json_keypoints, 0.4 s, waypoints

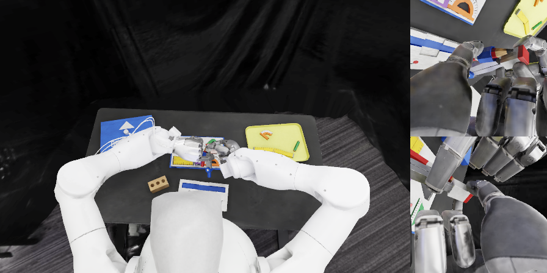R 482 -49 212, 24 88 -41, -41 47 78, 18, tips -42 -83 196, -42 -108 196, -22 -77 99, -3 -78 93, 16 -85 82. L 458 -33 186, 32 -59 -74, -28 -81 52, 37, tips -50 70 198, -51 117 198, -28 75 100, -8 77 94, 9 86 86. Camera 78 -28 1154, 43 -1 -90, -1 -100 0
{"right": {"points": [452.4, -154.4, 260.6, 489.4, -57.9, 196.7, 473.7, -39.7, 226.6], "thumb": [-42.3, -83.4, 195.8], "index": [-41.6, -108.3, 196.1], "middle": [-22.3, -77.1, 98.7], "ring": [-2.7, -78.1, 93.0], "little": [15.9, -85.0, 82.5]}, "left": {"points": [419.7, 37.0, 275.8, 449.7, -56.4, 201.1, 465.8, -10.4, 171.8], "thumb": [-49.9, 70.3, 198.2], "index": [-51.5, 117.3, 198.0], "middle": [-27.6, 74.9, 99.9], "ring": [-7.9, 76.9, 94.0], "little": [9.4, 85.9, 86.2]}}

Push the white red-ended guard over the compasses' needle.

{"right": {"points": [447.5, -154.6, 257.6, 481.2, -54.6, 199.2, 471.6, -43.4, 217.7], "thumb": [-42.5, -83.0, 196.0], "index": [-41.6, -108.4, 196.1], "middle": [-22.3, -77.2, 98.6]}, "left": {"points": [419.7, 37.0, 275.9, 450.7, -53.6, 199.4, 464.8, -13.2, 173.5], "thumb": [-50.2, 69.7, 198.4], "ring": [-7.8, 76.8, 94.2], "little": [9.4, 86.0, 86.1]}}
